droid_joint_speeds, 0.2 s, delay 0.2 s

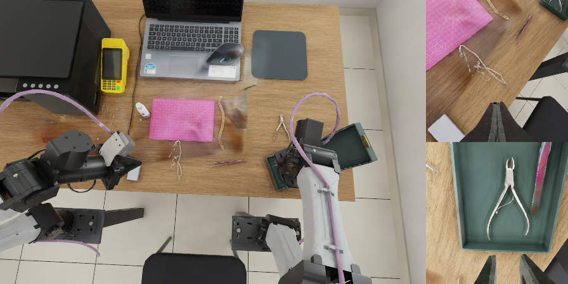R joints -11 71 41 -56 4 56, 188 -358 81, 6 -8 -100, -92 -38 -2, 18. L joints -45 60 41 -29 18 -11, 172 67 169, 23 -66 -72, -70 -62 35, 0. Camera 89 -142 808, 23 1 -97, 4 -100 0

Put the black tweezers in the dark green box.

[1.09, 0.55, 0.31, 0.12, 0.01, 1.29, 0.74, 0.00, 0.00, 0.00, 0.00, 0.00, 0.00, 1.00]
